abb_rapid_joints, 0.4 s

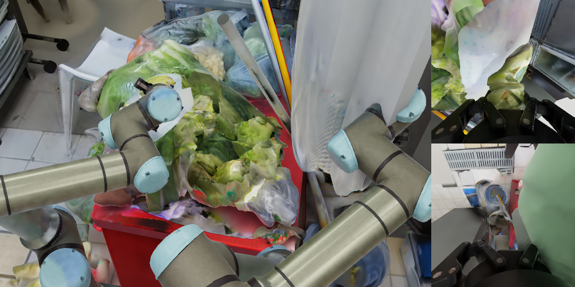R joints 44 -128 111 -95 -71 -41, 369 -373 432, 48 -1 -88, 2 100 0, 88. L joints 35 -110 120 -117 -39 -26, 501 195 384, 74 31 -59, 9 83 54, 75. Camera -461 -132 1297, 66 11 -75, 17 -99 1
T_ROB_R: MoveAbsJ [44.0,-127.9,111.1,-95.2,-70.6,-40.5], vmax, fine, tool0;
T_ROB_R: g_MoveTo 87.6;
T_ROB_L: MoveAbsJ [35.2,-109.9,119.9,-117.3,-38.7,-25.7], vmax, fine, tool0;
T_ROB_L: g_MoveTo 75.4;

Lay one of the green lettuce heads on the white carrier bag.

T_ROB_L: MoveAbsJ [35.2,-109.8,120.3,-117.7,-38.7,-25.6], vmax, fine, tool0;
T_ROB_L: g_MoveTo 35.6;
